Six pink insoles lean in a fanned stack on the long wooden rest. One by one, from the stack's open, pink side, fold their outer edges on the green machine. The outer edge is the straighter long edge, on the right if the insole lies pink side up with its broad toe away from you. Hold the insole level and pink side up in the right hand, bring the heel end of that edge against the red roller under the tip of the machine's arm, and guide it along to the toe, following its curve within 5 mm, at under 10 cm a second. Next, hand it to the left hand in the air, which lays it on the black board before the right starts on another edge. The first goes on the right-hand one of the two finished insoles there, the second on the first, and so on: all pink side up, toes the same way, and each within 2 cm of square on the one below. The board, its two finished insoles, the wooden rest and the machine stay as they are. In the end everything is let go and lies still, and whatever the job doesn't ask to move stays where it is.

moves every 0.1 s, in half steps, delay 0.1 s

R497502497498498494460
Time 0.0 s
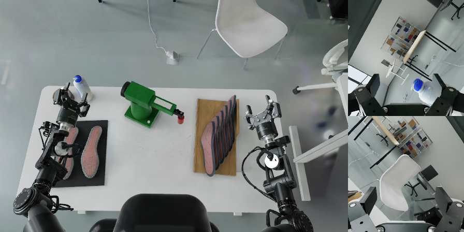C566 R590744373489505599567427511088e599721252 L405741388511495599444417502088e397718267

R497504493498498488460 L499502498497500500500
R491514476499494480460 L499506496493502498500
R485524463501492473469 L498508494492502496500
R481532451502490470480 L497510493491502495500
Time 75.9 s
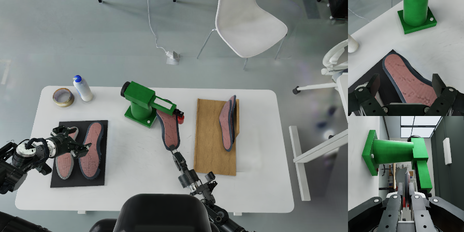C566 R505768327453492588508400495011e575740235 L416756336538576553423494564087e379664260

R508500465498498501490
R508498465
R509498467
R510496468e507494464
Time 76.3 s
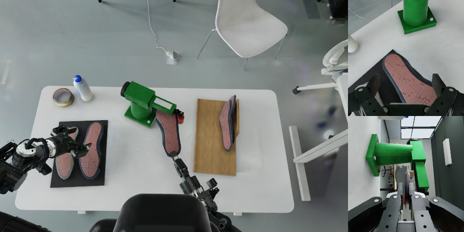C566 R506767322452492587508400496011e577740231 L416756336538576553423494564087e379664260

R512494467e507494461
R516494469
R517492471500500500490
R519490472
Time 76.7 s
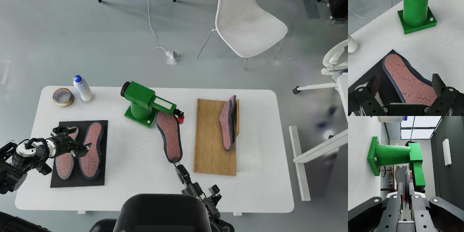C566 R508766314452492587509400496011e580738224 L416756336538576553423494564087e379664260

R520490474500498500490
R523490474
R523490474e509486460
R524490476e506486457 L507500499502504499500
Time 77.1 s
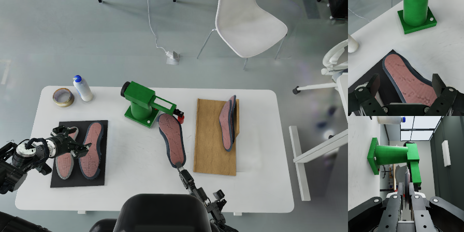C566 R511764310451492587509400496011e584735221 L416756336538576553423494564087e379664260

R524494476498500501490 L512498498503510500500
R527492476 L532498495504522502500
R528490477 L551496493506530501500
R528490480 L568494492506534501500
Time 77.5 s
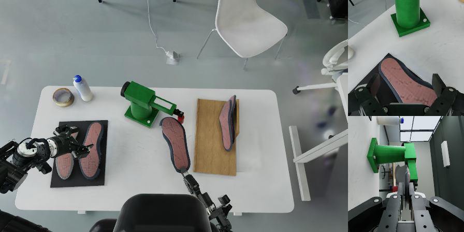C566 R516762304450492586509401496011e586732214 L420756335543574551430492571087e380664261

R526492481500498500490e505482468 L575494491507534502500
R520494489e496488470 L555494494506524501500
R521496491 L555494492504524499500
R523494487 L565494488506530501500
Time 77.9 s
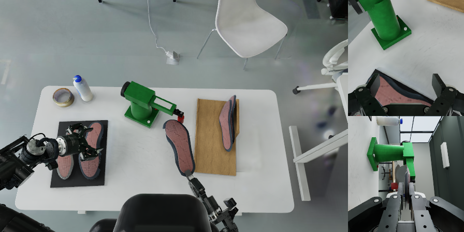C566 R520760301449492585509401496011e588729209 L430755334552573545445488583087e382664265

R520496489 L556494493504524499500
R522496492 L558496489504524499500
R527494491e502486477 L567496487506532501500
R523496494e496490475 L555494489504526499500
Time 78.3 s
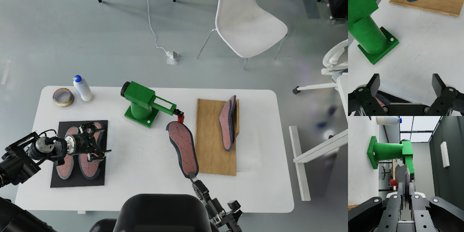C566 R524759298449492585509401496011e590726207 L443754331560572536463485592087e385665270

R520496496 L554494490506524501500
R522496498 L563496485507530502500
R517496499 L552494489504524499500
R511498491500498500490 L551496487506526498500
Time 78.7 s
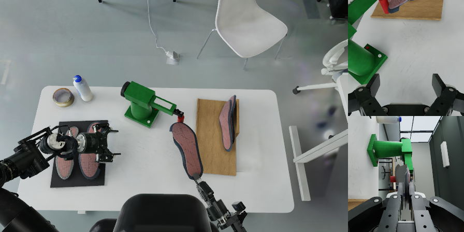C566 R528758297449492585509401496011e590724204 L454753329565571527481481596087e389665275

R506498482500496500490e489492473 L563496483507532499500
R503500485e482496471 L547498485504522499500
R492500496497494493490 L546496484506524498500
R477496500496486485490 L558494479509532498500
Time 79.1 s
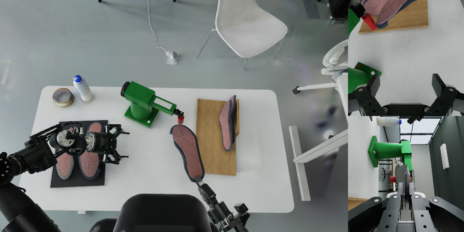C566 R528758295446493584508400497011e590723202 L463752326570569518498477597087e393665280

R471492505497478484490 L571492471509538498500
R468494511499474483490 L569492470510540500500
R468496511505470481490 L567490469512540498500
R468498508509468480490 L567490469510538497500
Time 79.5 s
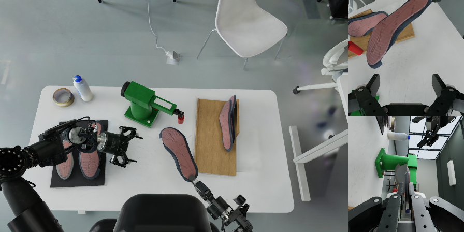C566 R523758296433501574497400499011e594721206 L475751321573568504523470593087e399666285

R473504501514470479490e517506540 L565494468509536498500
R480506498516474482490e511506532 L557496472509532498500
R490504500511482488490 L544496478507524499500e544488519
R490502500507484489490 L535502482506518501500e544486516
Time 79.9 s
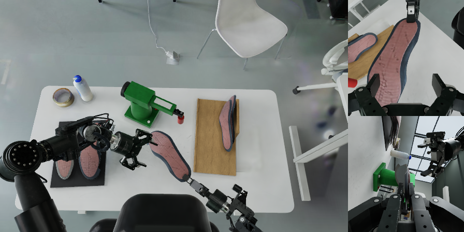C566 R519758297420505560486402489011e598722214 L487750315574567491543464583087e407667289

R487502497507486489490 L530504486506516501500
R490502498505488491490 L526504487504514499500
R493502498505490493490 L520504489504512499500
R494500499503492495490 L518504491502510499500e530492509
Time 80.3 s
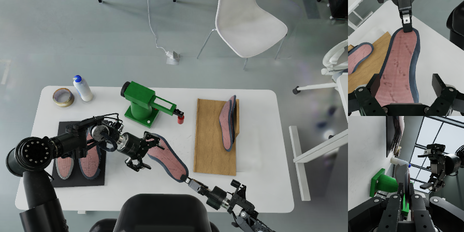C566 R517758297415508552481403483011e600722218 L492750313572568485552461576087e413665292

R494500499502496496490 L515502493e529488507
R496500498502496496490 L512504496503504500500
R496502498502494496490 L515506496503506500500
R496502498503492495490 L514510492500506500500
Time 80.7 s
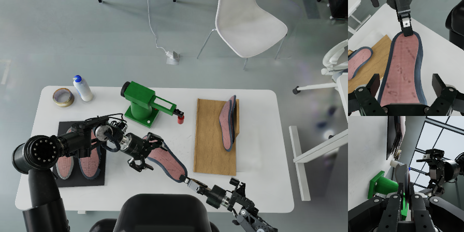C566 R516758297414509549479404481011e601722220 L494751312572567483555460573087e418664293

R497502500503494495490 L511508494500504500500
L507504497e518494503
L504500499e517492502
hold
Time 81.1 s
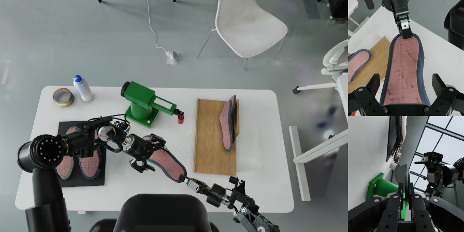C566 R516758297412511547477405479011e601722221 L496752311572567482556460572087e420665294

hold
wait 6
L509506498
L515512496501502502500
L519518495
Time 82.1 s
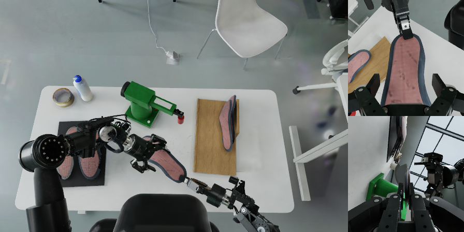C566 R516758297412511547477405479011e601722221 L497752311571568482557460572087e421664294

L522518495
L519518495
L517516496e525504506
L510510500502500499465e523498502
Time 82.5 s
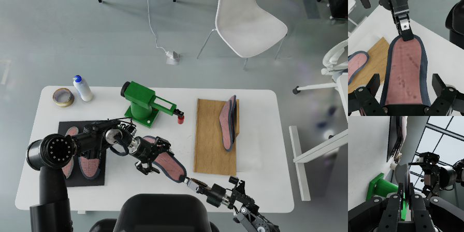C566 R516758297412511547477405479011e601722221 L501756310571568481557460572087e425666295

L503504500503502500465
L501500502501500502476
L500500500500500500485
R500498500500500500516 L500500500500500500485
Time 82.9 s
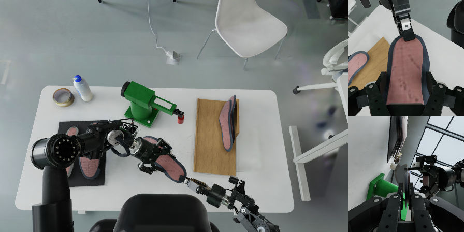C566 R516759297412511546477405479011e601721221 L502757310571568482557459571069e427666295

R500498500500500500516 L500500500500500500485
R504498499500500500513 L489502506498496501490
R510502500500502497500 L480502511497490500490
R517506502503504495500 L464504522493478501490
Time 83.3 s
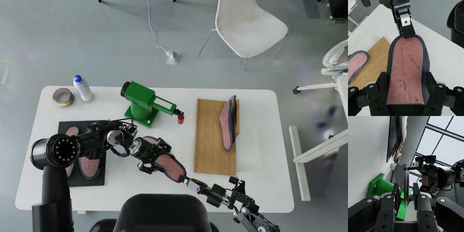C566 R516758296412511546477405479025e602721221 L501757310571568483556460572069e426666295

R521508504504506492500 L456502528491470502490
R526512507505508491500 L448500531490464503490
R530516512507508489500 L450498533488462502490
R535522515506508488500 L450498533488462502490
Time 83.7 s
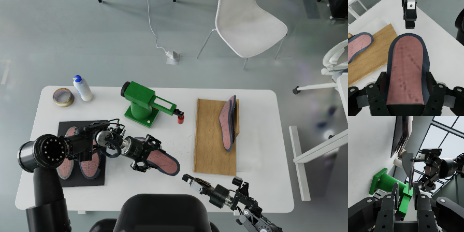C566 R520760298415514551471407476025e603719219 L492758315573568493540466585069e420665294

R541526519507510487500 L451498532488462502490
R543528522509512485500 L450500530488462502490
R543528522509512485500 L450498530490462503490
R543528522509512482500 L449500529490462503490
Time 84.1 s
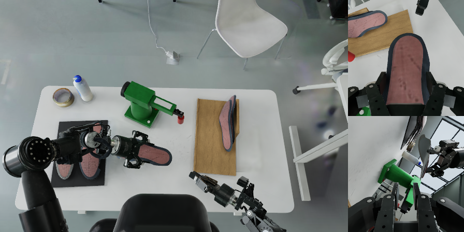C566 R528764302420518558461412473025e603718218 L482758321572569507515474595069e412663291

R546528522509512482500 L449500529491464502490
R546528522509512485500 L445502527491462502490
R545528520509512485500 L445502527491462502490
R544526519509512485500 L445502524490462500490
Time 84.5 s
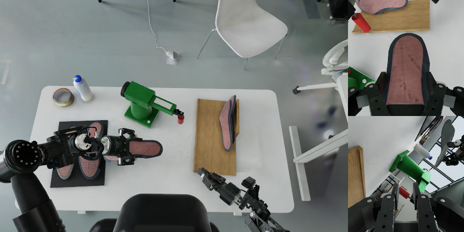C566 R538769306428523566449419471025e603718217 L472758326567571521489481598069e406661288

R544526519509512485500 L443504525490462500490
R544526519506512485500 L442506524491462502490
R544526519506512485500 L442508524493462501490
R544522519509512485500 L441508522493462501490
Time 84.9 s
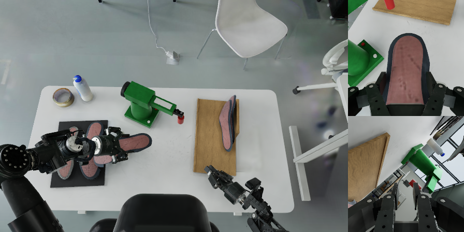C566 R545773309435525572439426471025e602719217 L462759330560574532466487593069e402660285

R544522519509512485500 L438512519493460501490
R542520520507512484500e502500506 L439512516492460499490e468508480
R542520520506512485500e503500507 L437512515492462499490e470510478
R541518519506512485500 L438510519494462499490
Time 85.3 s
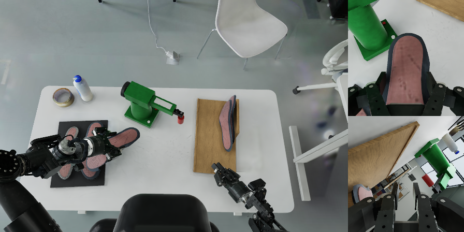C566 R555777314446528579428436473025e602719217 L449762335548576544439493579069e396661281

R542518520507512484500 L440512518494462499490
R538514521509512485500 L443512515494462499490
R537512524509512485500 L442512514493460501490
R536512525506514485500 L444514514493462501490
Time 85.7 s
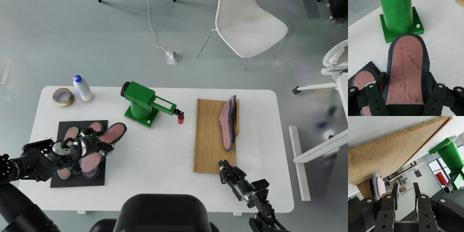C566 R563780317454529584420445475025e601720217 L439764338536578552422495562069e393662278

R537512527506514485500 L444514514494462499490
R531512526507512487500 L444514514494462499490
R531512526506512485500 L446514513494464499490
R518508516504508492500 L468508508497478500490
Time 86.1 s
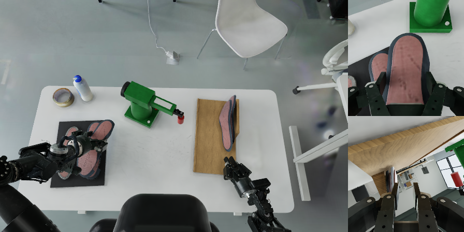C566 R571782322466529590412457481025e599723219 L426767341520581556406498535069e392664277

R511508514503506495500 L472510507497480500490
R511510514504506492500 L471512508497476500490
R508508514504506492500 L471512508496478501490
R505508509 L479512506497484500490e494516499
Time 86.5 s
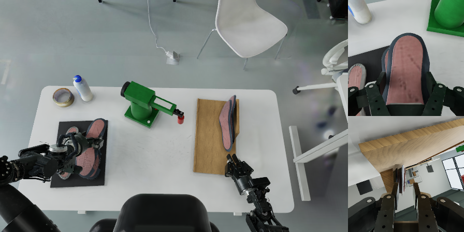C566 R574783325472528592409462484025e598725220 L421769342511582557402499521069e391665278

R502508506502502499500 L485512507498486501490e494518499
R499506506 L484514503497486500490
R498506504500502497500 L487510503497488500490
R500504503 L490506503498492501490
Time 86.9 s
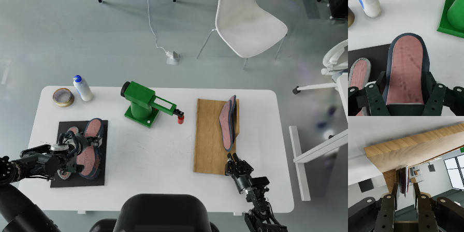C566 R575784326474528593408465485025e597726221 L417772343505583556400499509069e391668278

R498504504 L494508502498492501490
R498506504502502499500 L496512501499490498490
R498506504 L497510503500494500490e494518499
R498504501 L498506501e492514496
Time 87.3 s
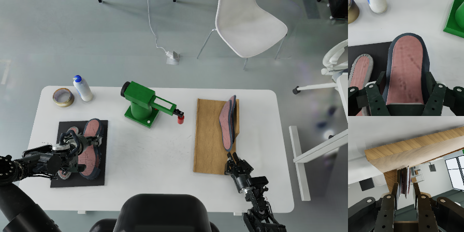C566 R575785327476528593407466486025e596727222 L416774343501584555400499504069e391669279

L497502500
hold
hold
hold
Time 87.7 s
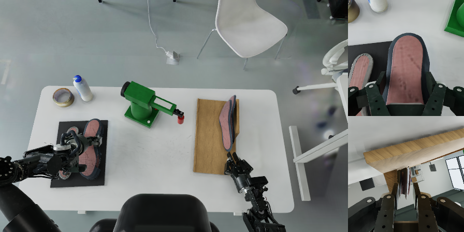C566 R575785327476527593407466486025e595727222 L416774343501584555400499503069e391671279

R495504509 L498504501
R491506520 L500508500500498503490
R490506529 L503516500498498504490
R492508532 L506518501498500504490
R493508529 L503518500
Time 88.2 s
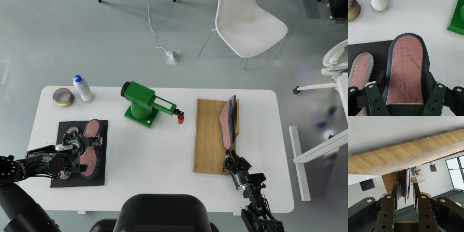C566 R574787331476528593407466486025e594729225 L416776343498584554400497502069e391672280

R492506525 L503518500e497522500
R494504515500500500475 L502512499500500500520e493518495
R497502505500500500475 L497508497500500500520
R498502501500500500486 L497502500500500500516
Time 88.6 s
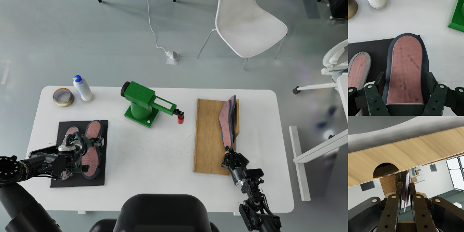C566 R573787335476528593407466486014e593731229 L416779344498584554400496502071e392675280

R500502500500500500490
R497494500500500500490 L500488500
R492488499500498503490 L500476500
R472476500503496507490 L501454502
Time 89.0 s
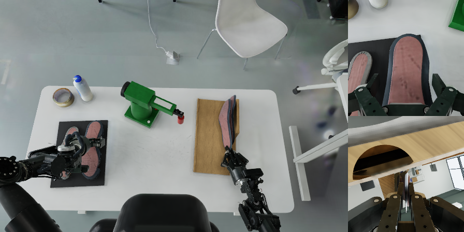C566 R572787336476527593407466487011e592731229 L416778343498584554400496502087e391675280

R456470502506496511490 L500440500502504499500
R438478509507494512490 L502450499504512499500e476476468
R429488517509492511490 L500466497506516501500
R435492519508492509490 L499482493504514499500
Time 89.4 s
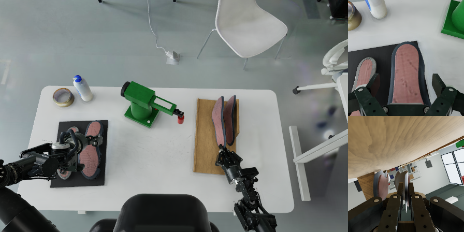C566 R562783337471522593410460481011e591732229 L416768343501583556400496508087e388669275

R440494528505492506490 L499484493503516497500
R439498536504494505490 L498486491502518499500
R442496537504494505490 L497486493503514500500
R445496540502494506490 L498488494504514499500
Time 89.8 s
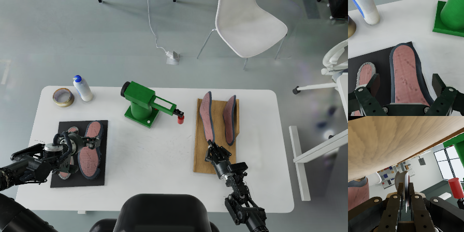C566 R550783342466518592413457476011e585736235 L416765342509582557402496520087e385667271

R444496545499496506490 L499488493504518499500
R444494542499496506490 L497488493504514499500
R444492542498496507490 L495486494504514499500
R443496544495496507490 L499486493504518499500
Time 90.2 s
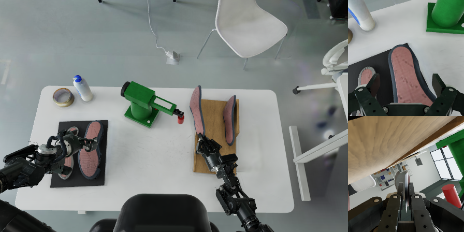C566 R540783350462518591415454474011e579738243 L416763340516580558405496531087e383666267

R446494541497496505490 L498486494503514500500
R441496535496496508490e475496549 L495486494503514500500
R434498533493496511490e471494549 L499486493504518499500
R439496529496496508490 L495488494504514499500
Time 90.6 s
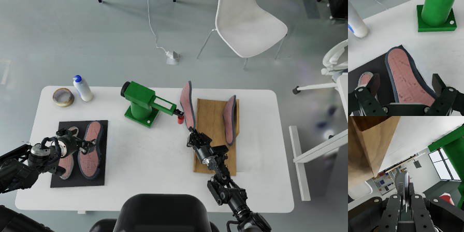C566 R529784358459519589418449474011e572738252 L416760339524578558410496543087e381665264

R438494522494496512490 L496488495504514499500
R430498515489494519490 L498486494506518501500
R435494512492494519490 L496486495506516501500
R438486506490498523490 L495486494504514499500
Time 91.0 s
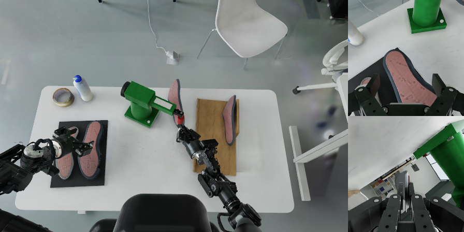C566 R516784362454520587425440474011e565738258 L416757337531576557416494553087e380664261

R433482503487498531490e478492523 L497486493504516499500
R453484502492498522490e490490523 L496490495503510500500
R470480501495498517490 L497494500501506502500
R476472502492500525490 L500494497500508500500
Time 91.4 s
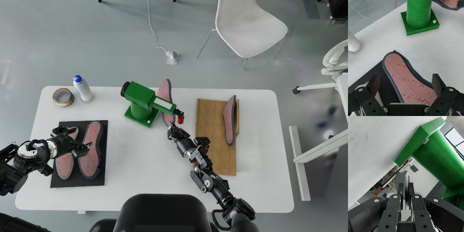C566 R505782362450519585436426479011e561737262 L416755336536575556421493561087e379663259

R473462501490500532490 L499496498
R478462502489502534490
R486462501489504534490
R488464502491504533490e509496505
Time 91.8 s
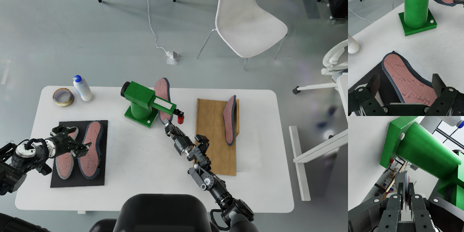C566 R500776362447514584454413485011e560737261 L416755336538575555422493563087e379663259

R495468504494504533490e510494510
R501472504497502528490
R507480505496502527490
R505484503494502528490
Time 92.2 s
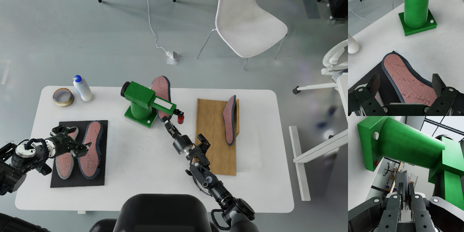C566 R498770362447506584475404491011e560737262 L416755336538575555422493563087e379663259

R505488503496504527490
R505490503497504525490
R507492502497502525490e499494511
R508490504498502523490e501492514
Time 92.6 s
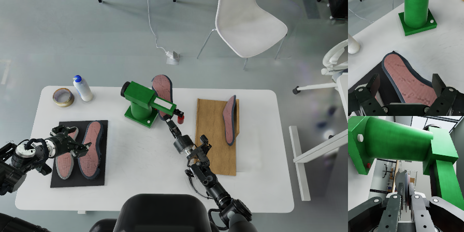C566 R498768363447499585491401494011e558737261 L416755336538575555422493563087e379663259

R505486503500500513490
R505484503500500513490
R505488503499500508490
R505498503
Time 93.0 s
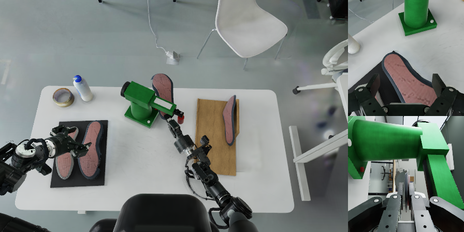C566 R499766363448494585504400495011e559736263 L416755336538575555422493563087e379663259

R504498502
R504498502
R504498502
R504498502
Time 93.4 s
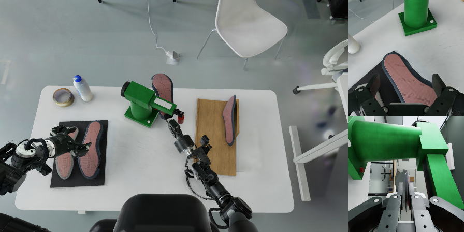C566 R498766363448494585505400496011e559736263 L416755336538575555422493563087e379663259

R504500502
hold
hold
hold
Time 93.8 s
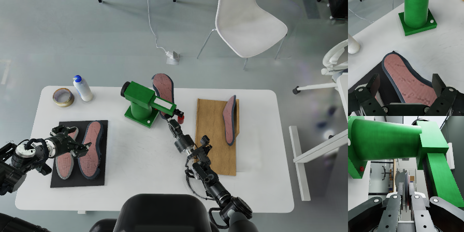C566 R499766363448494585505400496011e559736263 L416755336538575555422493563087e379663259

hold
R507498497501502502490
R512498493
R518500491
R520502489500502500490
R516502487
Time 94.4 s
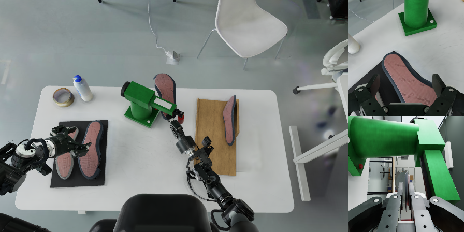C566 R501765362449492586506400495011e561737261 L416755336538575555422493563087e379663259

R510504487
R501504479
R493504472e518502488
R490504465e520504484
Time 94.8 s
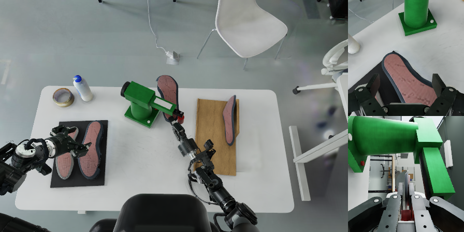C566 R503765359450492586506400495011e563738258 L416755336538575555422493563087e379663259

R494504464500500500490
R497506464
R500506464497502500490
R502506465499504498490
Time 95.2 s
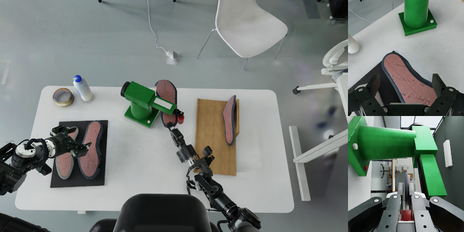C566 R502765352451492587507400495011e566739253 L416755336538575555422493563087e379663259

R504506463
R505506465500504500490
R506506467
R506506467e518500481
